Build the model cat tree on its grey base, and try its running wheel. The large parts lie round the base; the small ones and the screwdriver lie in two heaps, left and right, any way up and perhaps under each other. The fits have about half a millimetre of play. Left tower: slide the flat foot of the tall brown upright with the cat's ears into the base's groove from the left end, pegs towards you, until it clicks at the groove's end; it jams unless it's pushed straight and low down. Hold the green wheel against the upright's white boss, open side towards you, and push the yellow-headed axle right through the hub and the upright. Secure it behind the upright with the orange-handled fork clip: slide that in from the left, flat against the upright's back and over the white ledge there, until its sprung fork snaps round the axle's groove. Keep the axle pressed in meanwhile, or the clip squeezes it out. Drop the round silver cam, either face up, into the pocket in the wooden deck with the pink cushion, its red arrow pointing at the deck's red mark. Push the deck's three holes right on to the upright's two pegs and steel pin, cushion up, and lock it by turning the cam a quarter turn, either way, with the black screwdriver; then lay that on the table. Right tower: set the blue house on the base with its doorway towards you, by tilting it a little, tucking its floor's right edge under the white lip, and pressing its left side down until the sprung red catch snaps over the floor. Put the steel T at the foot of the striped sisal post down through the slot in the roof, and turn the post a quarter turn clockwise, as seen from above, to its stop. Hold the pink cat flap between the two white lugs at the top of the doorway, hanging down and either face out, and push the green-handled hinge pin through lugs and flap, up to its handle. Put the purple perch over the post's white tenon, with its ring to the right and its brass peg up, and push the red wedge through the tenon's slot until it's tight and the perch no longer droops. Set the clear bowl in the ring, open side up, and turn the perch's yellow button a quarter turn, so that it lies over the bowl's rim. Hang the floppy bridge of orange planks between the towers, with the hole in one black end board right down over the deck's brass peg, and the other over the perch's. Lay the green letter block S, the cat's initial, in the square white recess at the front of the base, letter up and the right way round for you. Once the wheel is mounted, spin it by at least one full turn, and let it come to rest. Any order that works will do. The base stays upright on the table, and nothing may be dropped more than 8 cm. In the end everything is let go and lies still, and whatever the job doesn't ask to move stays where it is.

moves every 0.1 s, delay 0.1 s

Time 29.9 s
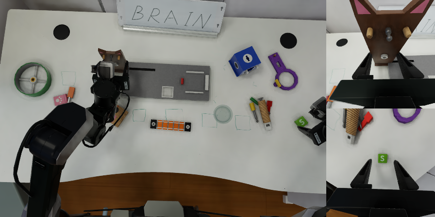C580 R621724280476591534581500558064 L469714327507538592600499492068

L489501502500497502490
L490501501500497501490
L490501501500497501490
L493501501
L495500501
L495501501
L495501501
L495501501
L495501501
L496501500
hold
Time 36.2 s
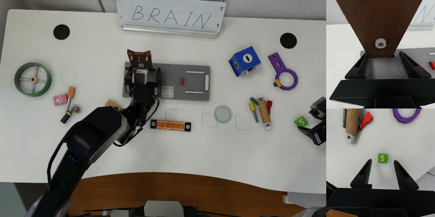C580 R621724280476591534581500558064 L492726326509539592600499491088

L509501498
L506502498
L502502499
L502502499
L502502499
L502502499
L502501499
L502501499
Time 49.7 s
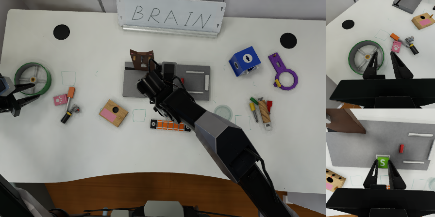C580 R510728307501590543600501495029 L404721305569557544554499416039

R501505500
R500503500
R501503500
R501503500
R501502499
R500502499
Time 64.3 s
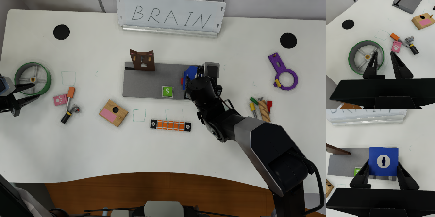C580 R535719315492570571599516495066 L404721305569557544554499416039

hold
R499502499499500497490
R498503499499500493490
R497505499500500491490
R498506500500500490490
R497506500499500490490
R497506500499500490490
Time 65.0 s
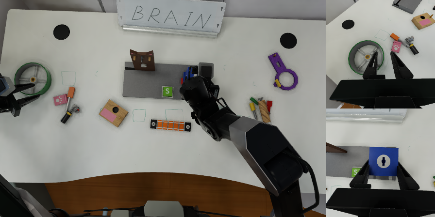C580 R534720314500571571600505495066 L404721305569557544554499416039

R498504500500500494490
R499504499
R500503499
R501503500
R501503500
R500503499
R500503499
R501502500
R501502500
R501502500
R501502500
R500502500
R500502499
hold
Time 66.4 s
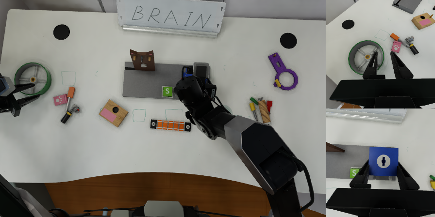C580 R533720315504571571600499495066 L404721305569557544554499416039

hold
R500500500
R500498501500500501490
R501497500
R500495500500500502490
R499495500
R499494501
R499494501
R499495500
R499495500
R499494501
R499495501
R499496501
R499496500
R499496500
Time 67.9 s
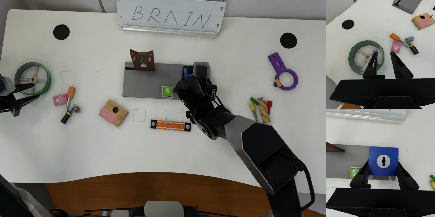C580 R533720315504571570600500495066 L404721305569557544554499416039

R499496501
R500497501
R500497500
R499497500
R499497501
R500498501
hold
hold
hold
hold
R499500500
R499501499
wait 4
R500500500500501499518
R500500500500501499518
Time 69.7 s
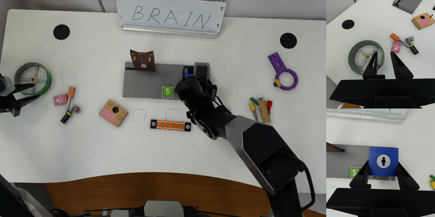C580 R533720314504571570600500495067 L404721305569557544554499416039

R500501501500500500515
R499507499
R499508497
R499507498
R500506499
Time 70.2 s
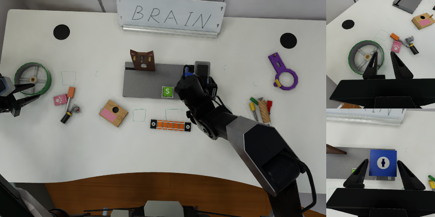C580 R533718315504570571600500494083 L404721305569557544554499416039

R500493494
R500481489
R499471488
R498466488
R505478491501507505500
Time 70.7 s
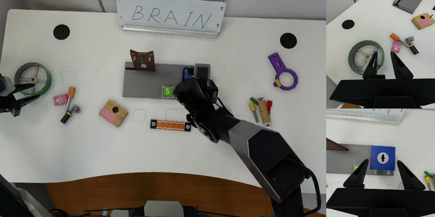C580 R533714311504571570600499495083 L404721305569557544554499416039

R511491493500513510500
R515499494499515510500
R516502493498515510500
R517501495499516510500
R517500495499515510500
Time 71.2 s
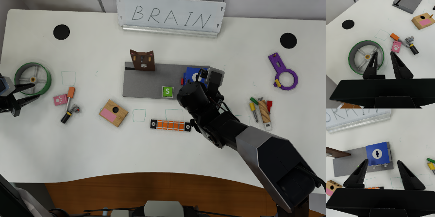C580 R537712307507573568595516472083 L404721305569557544554499416039

R517501494499515510476
R517501494499515510476
R516501494498515510486
R515501494498515511500
R516501495499515511500
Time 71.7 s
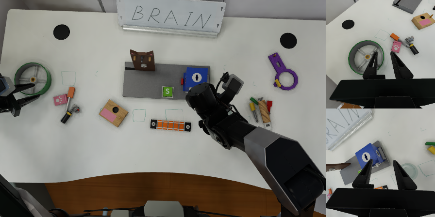C580 R545714304511576563579532447059 L404721305569557544554499416039

R516501494499515510500
R515501494499514509500
R512500495499512508500
R510500497499510507500
R506499499500505504500
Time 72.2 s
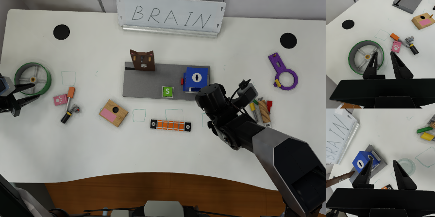C580 R551715301513580559557542430059 L404721305569557544554499416039

R506499498500504503500
R506499497499506505500
R508499498499508506500
R508499498500508505500
R506499498500505503500
